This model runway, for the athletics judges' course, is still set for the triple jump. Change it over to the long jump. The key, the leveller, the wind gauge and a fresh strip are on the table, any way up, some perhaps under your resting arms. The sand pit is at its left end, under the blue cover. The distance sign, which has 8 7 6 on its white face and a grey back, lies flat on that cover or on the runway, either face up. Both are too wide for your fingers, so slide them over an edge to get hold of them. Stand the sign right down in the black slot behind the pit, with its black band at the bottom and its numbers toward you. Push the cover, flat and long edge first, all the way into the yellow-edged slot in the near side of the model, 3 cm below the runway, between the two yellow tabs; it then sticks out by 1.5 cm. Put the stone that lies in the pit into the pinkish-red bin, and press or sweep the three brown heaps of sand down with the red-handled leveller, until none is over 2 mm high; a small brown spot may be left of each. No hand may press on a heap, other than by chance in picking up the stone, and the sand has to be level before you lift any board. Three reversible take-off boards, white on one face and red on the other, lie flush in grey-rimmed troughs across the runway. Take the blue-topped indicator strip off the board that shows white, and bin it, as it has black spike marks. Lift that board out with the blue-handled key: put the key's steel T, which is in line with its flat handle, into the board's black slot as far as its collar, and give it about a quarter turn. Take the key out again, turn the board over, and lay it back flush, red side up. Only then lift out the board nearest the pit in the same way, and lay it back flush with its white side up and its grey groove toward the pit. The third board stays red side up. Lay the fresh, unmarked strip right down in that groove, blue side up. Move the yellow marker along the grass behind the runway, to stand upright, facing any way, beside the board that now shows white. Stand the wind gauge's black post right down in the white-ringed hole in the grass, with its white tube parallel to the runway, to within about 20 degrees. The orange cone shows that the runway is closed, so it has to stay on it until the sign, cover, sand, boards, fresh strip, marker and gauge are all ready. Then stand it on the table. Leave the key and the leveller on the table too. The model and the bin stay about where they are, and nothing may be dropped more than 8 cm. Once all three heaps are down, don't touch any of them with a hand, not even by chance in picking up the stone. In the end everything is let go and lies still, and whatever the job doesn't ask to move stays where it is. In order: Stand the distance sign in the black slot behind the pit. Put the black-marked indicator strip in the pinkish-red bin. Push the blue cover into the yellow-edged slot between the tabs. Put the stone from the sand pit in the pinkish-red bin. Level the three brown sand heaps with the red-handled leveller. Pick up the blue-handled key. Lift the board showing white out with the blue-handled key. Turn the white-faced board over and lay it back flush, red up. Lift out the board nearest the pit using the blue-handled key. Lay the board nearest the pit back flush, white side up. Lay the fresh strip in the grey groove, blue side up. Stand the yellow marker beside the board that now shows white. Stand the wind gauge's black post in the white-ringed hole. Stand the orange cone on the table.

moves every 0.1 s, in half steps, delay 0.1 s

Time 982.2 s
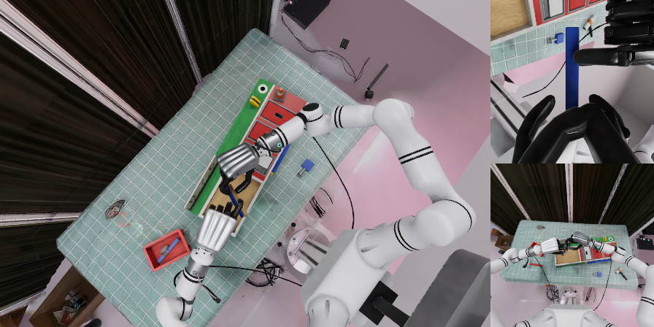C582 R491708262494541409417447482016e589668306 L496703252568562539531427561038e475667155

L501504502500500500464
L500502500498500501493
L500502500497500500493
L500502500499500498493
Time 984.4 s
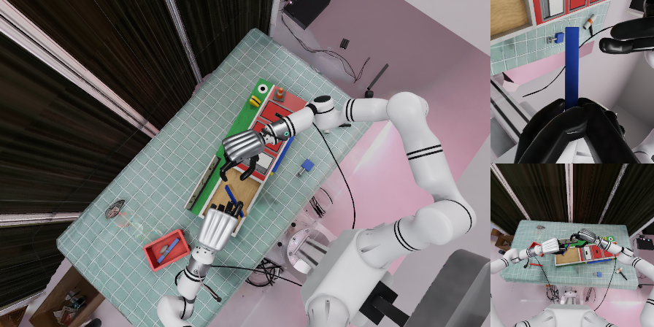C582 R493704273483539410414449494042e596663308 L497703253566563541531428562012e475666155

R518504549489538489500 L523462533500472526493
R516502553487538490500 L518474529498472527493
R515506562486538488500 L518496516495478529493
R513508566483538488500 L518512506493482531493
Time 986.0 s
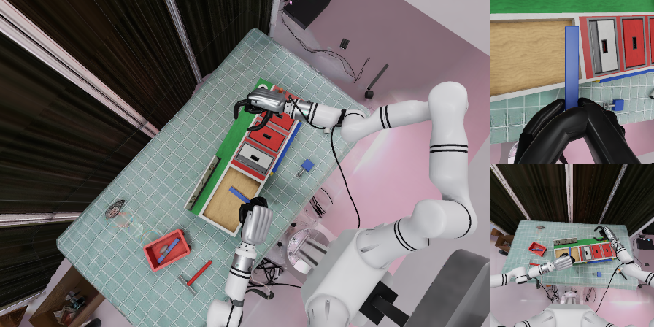C582 R499714316429529436430480569043e614659310 L505728254498590544557465574012e477671146

R501522534494520492500 L503564513490502513493
R502526542491522492500 L507576515487502515493
R501518527495514494500 L507552512492500509493
R501518524495516494500 L507544525489498506493
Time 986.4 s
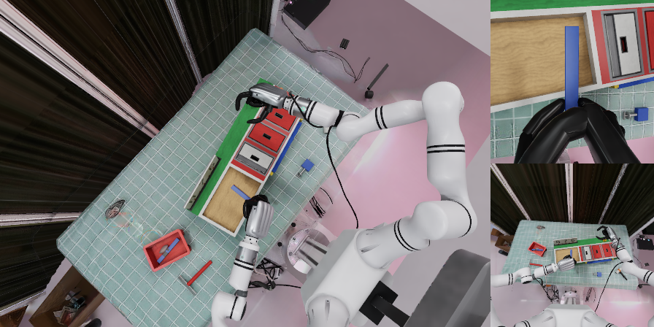C582 R499718323423530444438486577043e610658310 L506738257490592539561474575012e477677149

R502524526494520492500 L508546542489494509493
R503528530494522492500 L512556549486494508493
R501522517495514494500 L512540531488496501493e515544526
R502520516496516495500 L511528540488494501493
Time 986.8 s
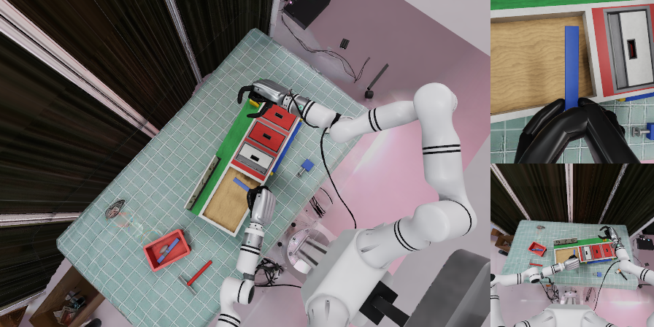C582 R500722330417533455449491586043e605656309 L507749265483594531559485579012e480687155

R503524520497520492500 L512522554488492501493
R502520509496512495500 L521520537490492490493
R500518510496512495500 L510524543488490497493
R501516512498512497500 L504520535488492501493
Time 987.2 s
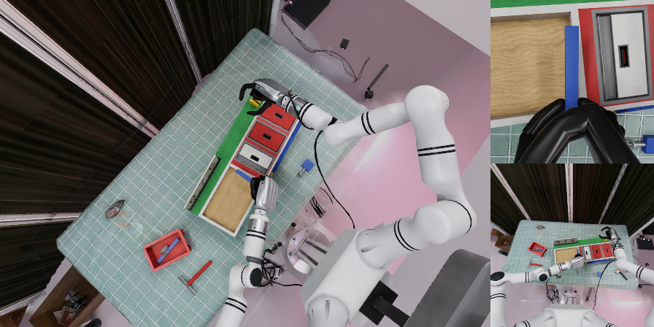C582 R500725333414535462458494591043e601657309 L509752273480595525556490582012e482690164

R503520510496516495500 L508512547490492500493
R505526514497520492500 L508512559488490501493
R505528516497522492500 L512510574487488503493
R503520510496516495500 L512508551491492502493
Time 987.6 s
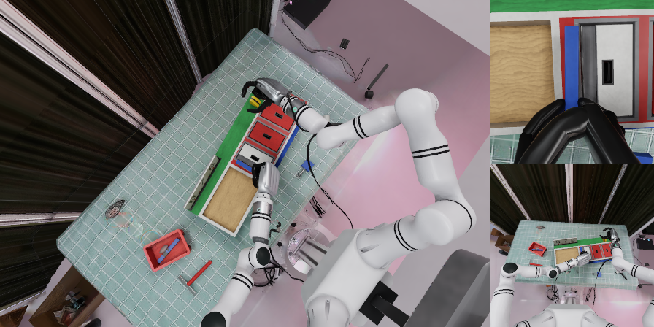C582 R501729337411537473470497595043e595658308 L510755284478596516551498586012e484683182

R505528514495522494500 L506502521
R509536521495532491500
R509542518495538491500
R508542517495538491500
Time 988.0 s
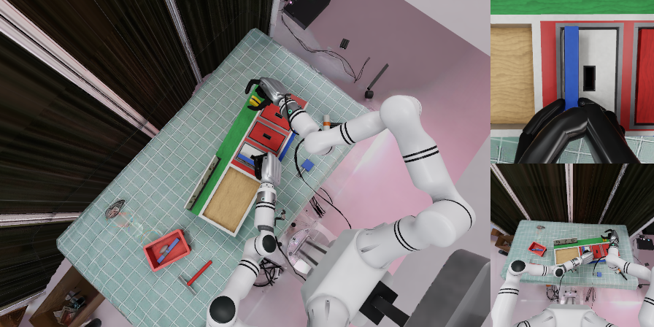C582 R503736343409542493493500600043e586662305 L512755288477596513549500587012e487680190

R510542513495538491500
R510540513494538492500
R504526502496522495500
R504524499498520497500
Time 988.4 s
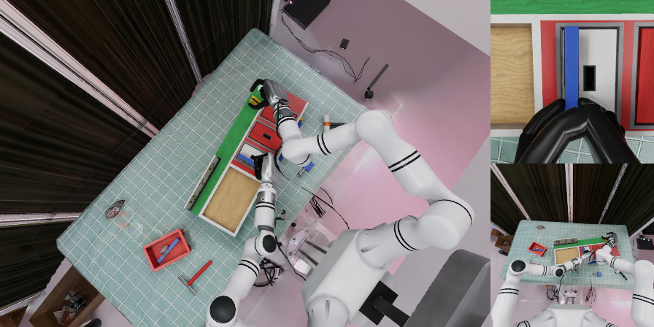C582 R505742346412546512515503599043e576668300 L512755288477596513549500587012e487679190

R506524505499524496500
R506526501496522495500
R502516496498512497500
R502512499498510497500
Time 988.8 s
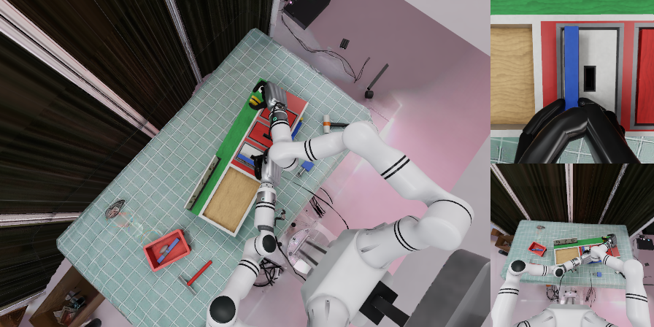C582 R507746348416548526531503595043e570673294 L511755288477596513549500587012e487679190

R502514499498512497500
R502514499499512498500
R502516496498510497500
R502514499498510497500
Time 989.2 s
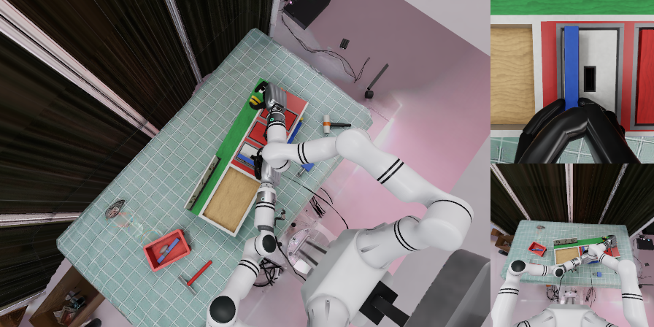C582 R508748349419550532538503592043e567676291 L511755288477596513549500587012e487679190

R500514497499510498500
R499512496499506498500
R498508494
R496502495
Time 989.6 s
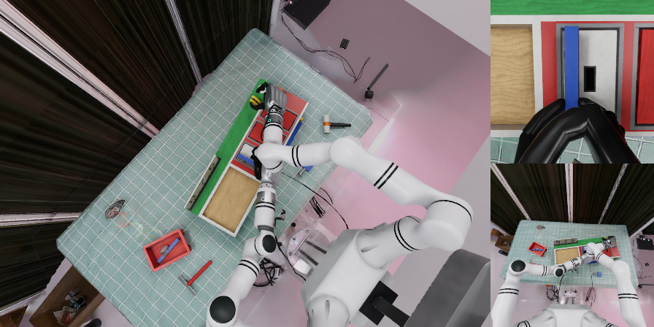C582 R508750349422551537544503590043e564679287 L511755288477596513549500587012e487679190

R496502495
R496502495
R498502497
hold
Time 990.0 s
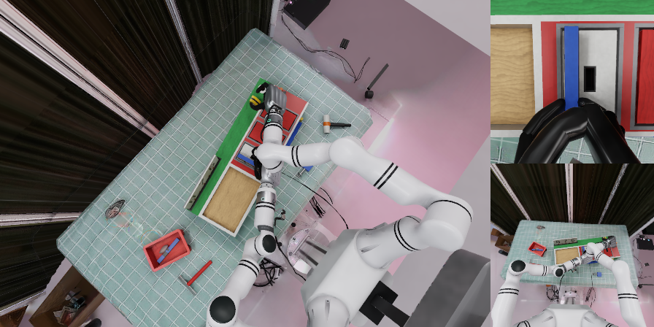C582 R508750349422551536543503590043e564679287 L511755288477596513549500587012e487680190

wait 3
L500508500
L500514503
L503514500
L506508501
L504506499
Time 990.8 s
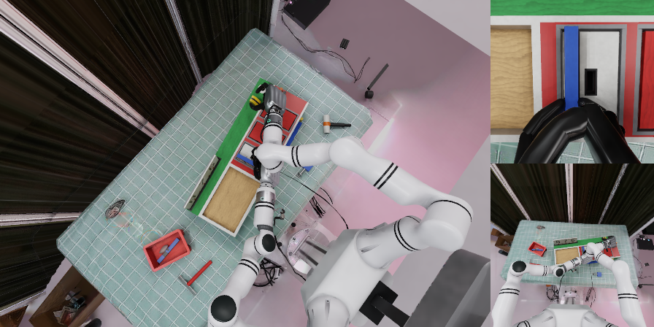C582 R508750349422551536543503590043e564679287 L511757289476596513548500588012e488681190

L504508499
L504510499
L503512500
L504514499
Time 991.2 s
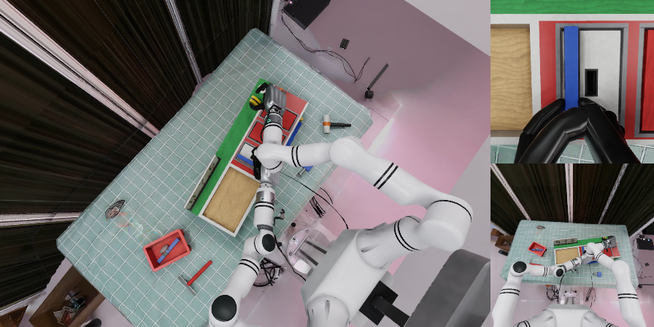C582 R508750349422551536543503590043e564679287 L511758289476596513548500588012e488683190

L504508499
L505508496
L505508496
L505508496
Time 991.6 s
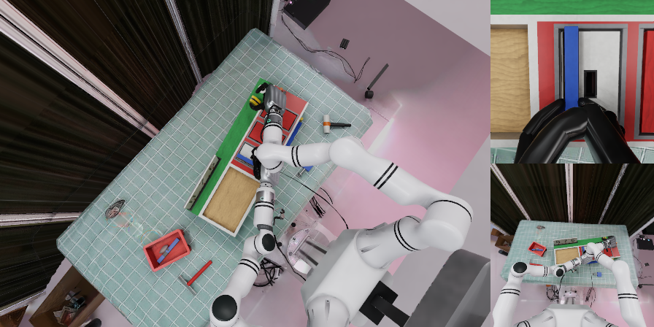C582 R508750349422551536543503590044e564679287 L511759289476596514548500588012e489684190

L505508496
L505508496
L505508496
L505508496
L505508496
L505508496
L505508496
L504508495
L504508495
L503504498496502498527
L503500498496502498527
L503498498499500498517
L502496499500500500506
L505478496
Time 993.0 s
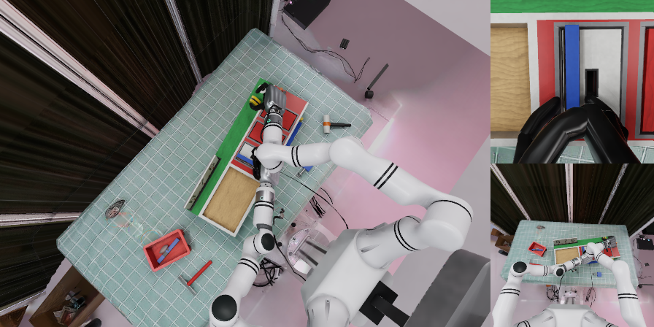C582 R508750349422551536543503590044e564679287 L511759289477597512549501587027e488682190

L508460497
L486466475508494494500
L463482453513486490500
L449490441513480487500
